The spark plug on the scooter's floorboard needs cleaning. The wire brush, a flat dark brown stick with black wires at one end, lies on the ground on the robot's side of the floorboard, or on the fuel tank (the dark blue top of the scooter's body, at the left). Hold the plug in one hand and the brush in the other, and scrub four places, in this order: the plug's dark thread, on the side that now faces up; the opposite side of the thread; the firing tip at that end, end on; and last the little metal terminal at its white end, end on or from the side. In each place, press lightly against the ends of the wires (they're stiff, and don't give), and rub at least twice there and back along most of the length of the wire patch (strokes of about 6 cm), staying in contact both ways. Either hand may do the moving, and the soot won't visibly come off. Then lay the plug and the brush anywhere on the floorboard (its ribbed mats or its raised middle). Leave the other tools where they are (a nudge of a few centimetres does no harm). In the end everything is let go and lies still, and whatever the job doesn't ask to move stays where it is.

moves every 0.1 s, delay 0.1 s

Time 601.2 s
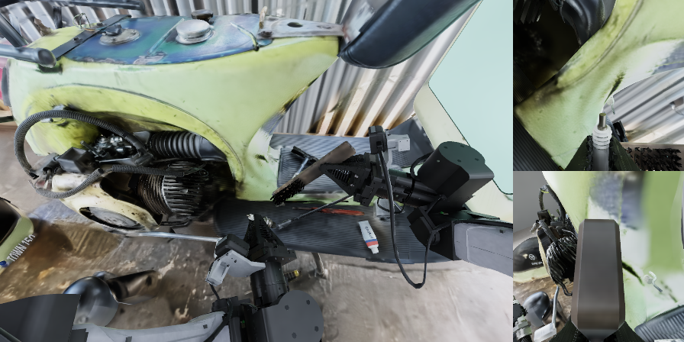C552 R531579319408504539538531587011 L496594298482502598563423513011

R491502485502485498490 L506507515
R492504484501486499490 L504509513
R491505484501487499490 L504510513
R492505484500487499490 L504510513
R492504485500488499490 L504510513
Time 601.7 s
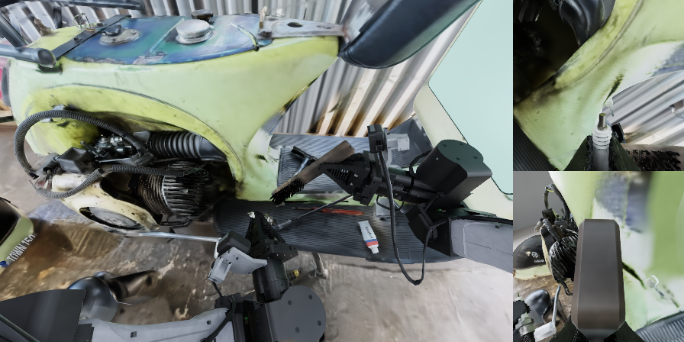C552 R530579319407503536536529589011 L496593299481502598562422514011

R493502486500489499490 L504509511
R495503488499491499490 L504507506
R496504490497494499490 L505504503
R497504493497496500490 L504502502
R498503497498498500490 L503501501
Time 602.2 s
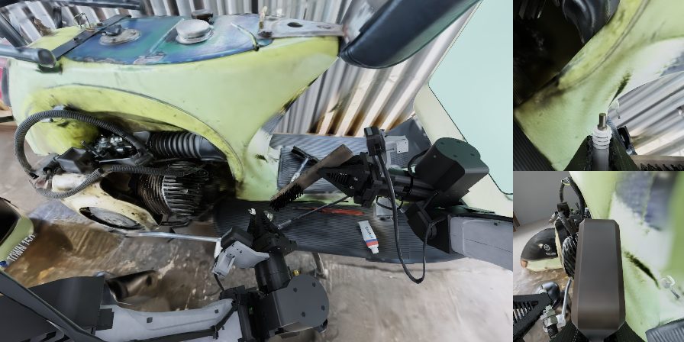C552 R529579316404503529529527592011 L496596302478503598563424516011

L502501501
hold
hold
hold
hold
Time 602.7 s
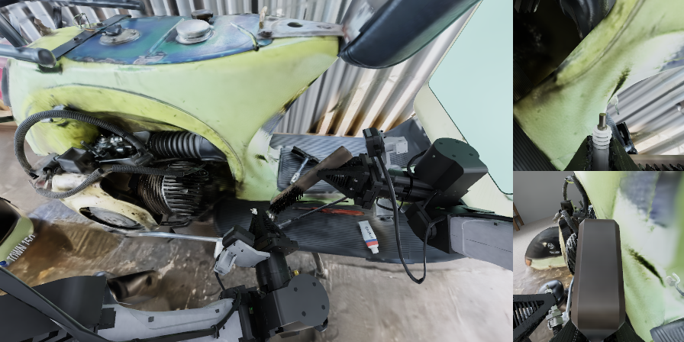C552 R529579315404504527527528592011 L497596302480503598563424515011

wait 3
L503502508500498500490
L507505516500497500490
L507506519499498499490
L506506517498502498490
L503503510498503498490
R500499498 L501502508498502499490
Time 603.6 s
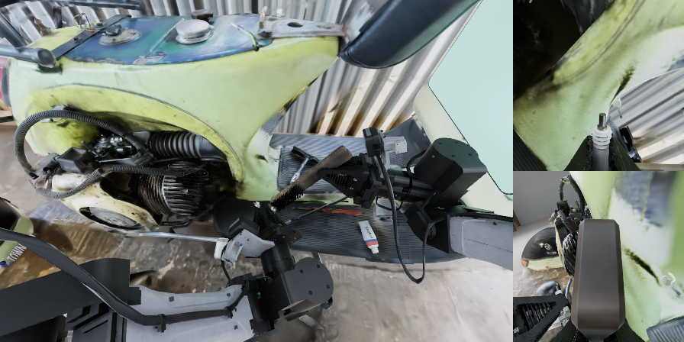C552 R529580316404504529529528592011 L498598308477504597562423518011

R499499496 L508492503499502501490
R499498495 L514483500500502504490
R498498494499497501490 L522471500501503503490
R498499494499497500490 L530461501502504501490
R497500494498497500490 L531459501502505497490
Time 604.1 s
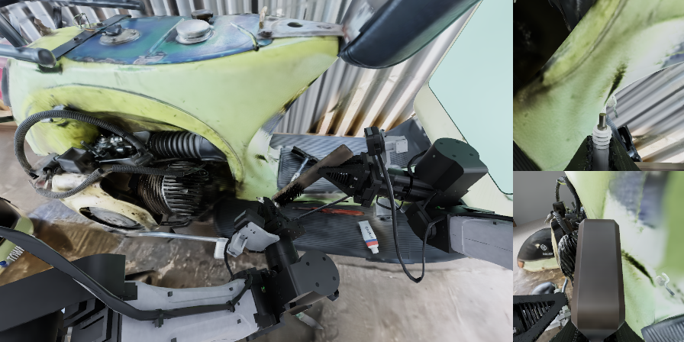C552 R530579317405504531530526592011 L501595309477504597566427518011

R497501494498497500490 L530461501502506495490
R497502493497497500490 L514483498501504496490
R497503493497497500490 L499502497500502497490
R497503493497497500490 L489515497500501497490
R497502493497497500490 L481524497500500497490
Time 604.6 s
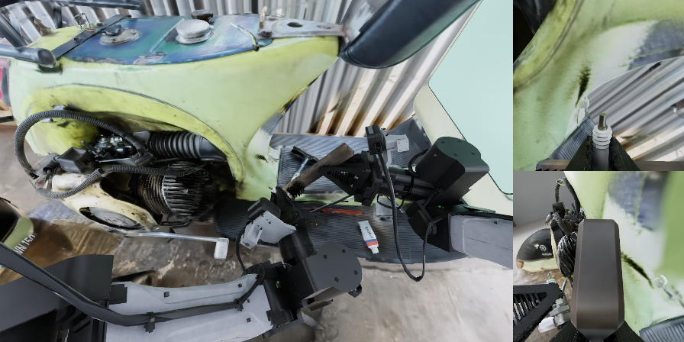C552 R530579317405504531530527591011 L507588310478503598565426517011

R497500494499497500490 L476532497499500498490
R498496495502497501490 L472537498497500501490
R498494495503498501490 L471537499496499504490
R499494497503499501490 L471534500496499506490
R500494498503499501490 L486512501497499508490
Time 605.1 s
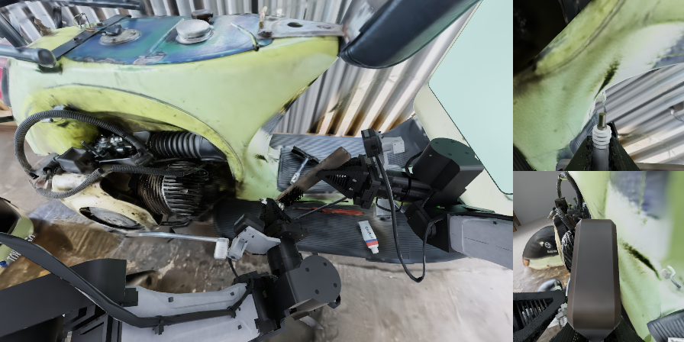C552 R529581316404506528529530591011 L502596308480504598557419515011

R500494499503500501490 L501493502498499510490
R500495499 L515475504499500509490
R500497499 L525464505500502508490
L530461505500505503490
R499508500495500500490 L534461504501508498490
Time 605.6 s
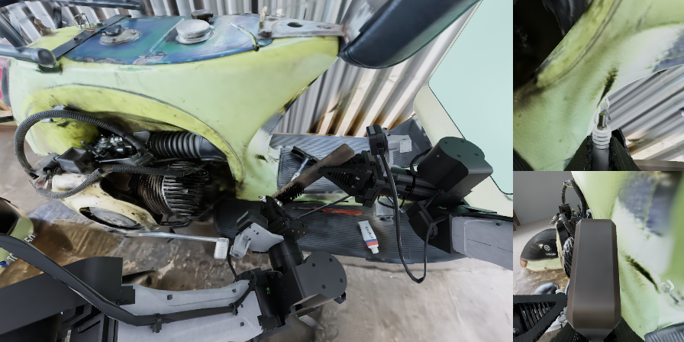C552 R530577316404502529528523593011 L502592308475503597564426519011

R499514500492499499490 L520480502501507496490
R498516499491499499490 L506498499501505495490
R498515499492498499490 L495512499500504493490
R498514499493498499490 L488521500500503492490
R498511499495498499490 L482529500499503493490
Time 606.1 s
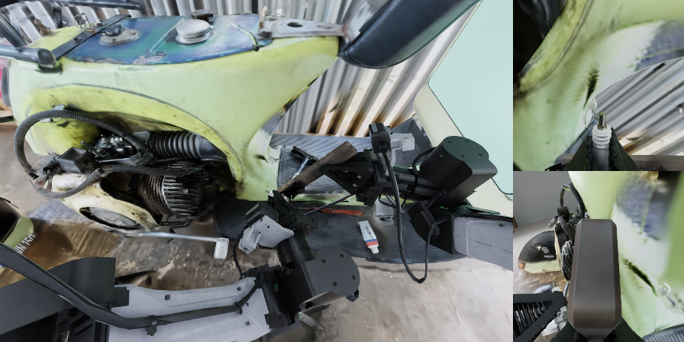C552 R530577316404502530529525592011 L505590309477503597566428518011

R499506498 L476533501498502495490
R500499498 L473531501
R500494498 L470529502497498502490
R501490499504499501490 L482509503498496507490
R501488499505500501490 L496491503499496509490
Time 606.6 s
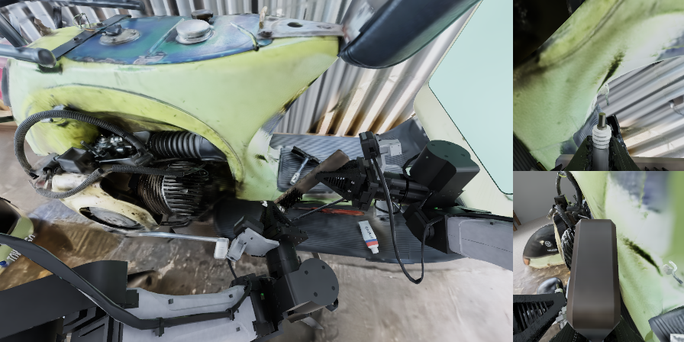C552 R529583316404506528529532590011 L503597307484505599557419514011

R501487500505500501490 L507476505500497511490
R501487500505500501490 L517463506501498509490
R501490499503500501490 L523459507501501504490
R501494500 L527457507502503497490
L515476504502503494490
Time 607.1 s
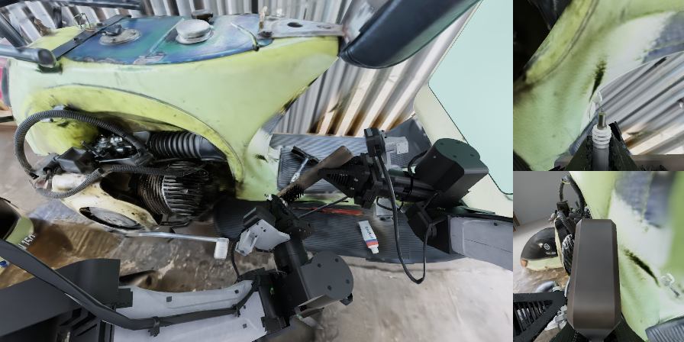C552 R530579316404503529529526592011 L505591308479503598568429517011

R498503499 L502494502502502493490
R498504498 L500498501502503492490
R498504499 L495505501501502491490
R498504499 L491510502501501492490
R498503499 L488513502500501493490
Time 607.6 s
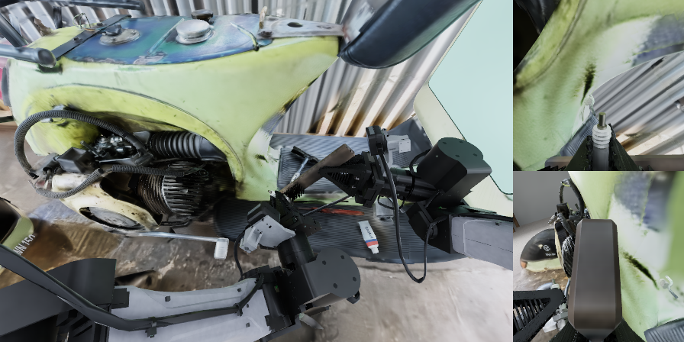C552 R530579316404503529529527592011 L506589309479503598567428517011

R498502499 L486515503500500495490
L484515504
R499498499 L483515504
R499497499 L483515504
R500496499 L482516505498498504490
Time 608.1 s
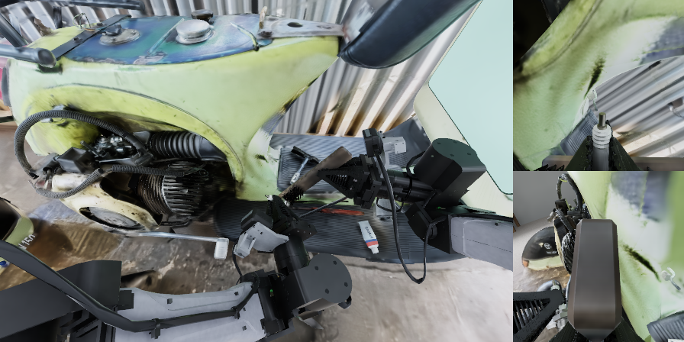C552 R530580316404505529529530591011 L505592308481504598560422515011

R500496499503499501490 L481517505497498505490
R500495499504499501490 L480516504498498504490
R500495499504499501490 L479515503497498505490
R500495500504499501490 L479514504497498507490
R500494500504499501490 L480513504497497508490
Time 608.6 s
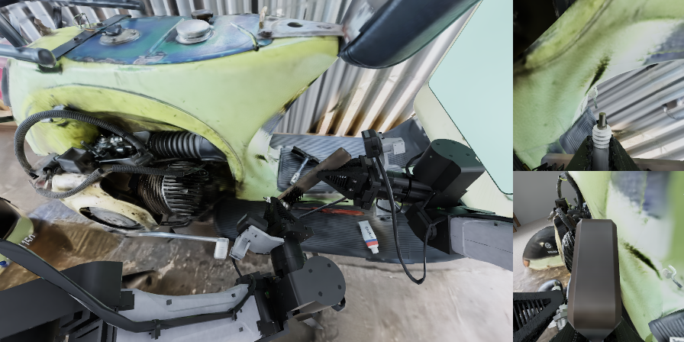C552 R529581316404505529529531591011 L504593307483504598555418513011

R500495501 L481513504497497510490
R501496501 L482513505497497510490
R501496501 L482513504497497511490
R501497501 L482513504497497511490
R501497501 L482514504497498511490
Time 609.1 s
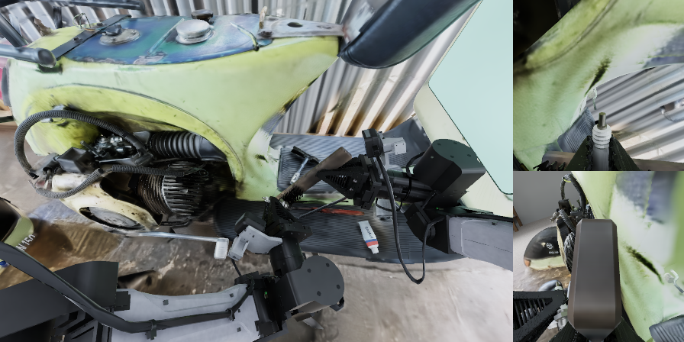C552 R529580316404504528528529592011 L504593308483504598553416513011

R501498501 L483514504496498512490
L483514504496498513490
L483514504496497513490
L483515504496497513490
L483515504496497514490
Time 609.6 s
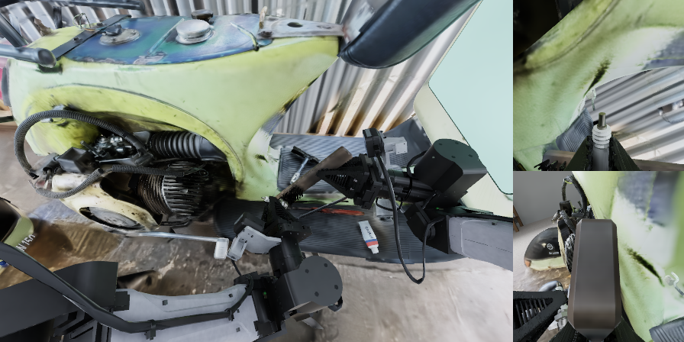C552 R529579315404503527527528592011 L504593307483504598551415512011

L483515504496498514490
L500500500500500500490
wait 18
R501500502 L498498494
R501500502499502499490 L495496489501499500490
R502501504496505499490 L493495483501500501490
R503501506494509499490 L491493479
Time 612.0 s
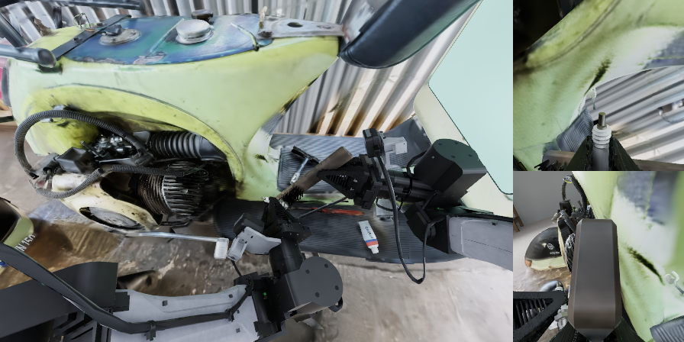C552 R529580315404504527527530591011 L504593307483504598551415512011

R506501507492514498490 L489492480501501501490
R508502510490520497490 L490491484
R511508511487525496490 L491491488
R513516513484527495490 L493493491501500499490
R516524512482529495490 L494494493
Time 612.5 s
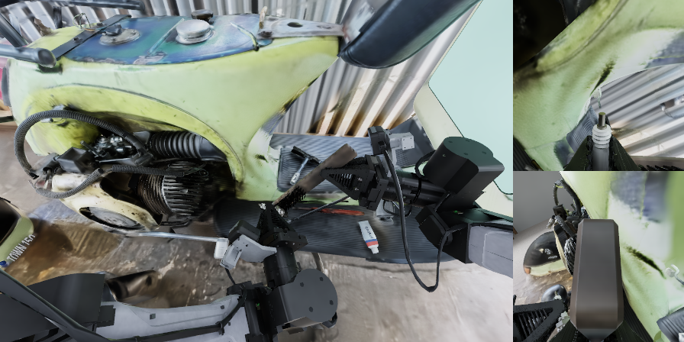C552 R530577314407508535535539585011 L502594304484504599555417512011

R518528512480529494490 L494493494
R520531511479530493490 L493493496500500498490
R522533509478530493490 L492494497
R524536508478530492490 L492494498500499497490
R526538507477530491490 L491495499500498497490
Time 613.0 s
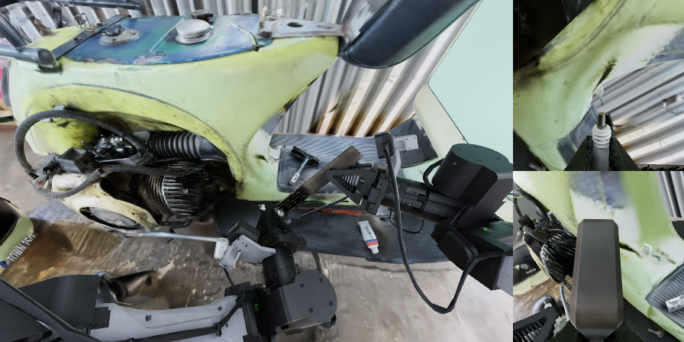C552 R533578313417518553554552566011 L502594304486505599556418512011

R527538506476530491490 L490494499501497497490
R528536505476530491490 L490492500501497496490
R528529506479531490490 L494490497502498494490
R530522509482532489490 L497489494502499494490
R531514512484533488490 L499488492503499493490
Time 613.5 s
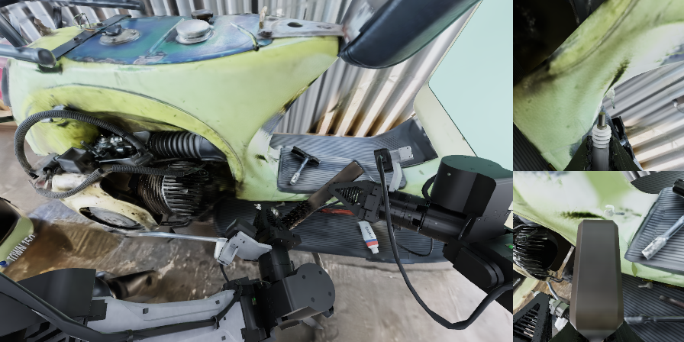C552 R536587309430539560567566534011 L499597305484507598559421515011

R532507513486533487490 L500487492503499493490
R533506512487533487490 L500487491503499493490
R534506509487533486490 L500488490503499493490
R534508507487533485490 L501488489503499493490
R534508505488533485490 L501487489504499493490
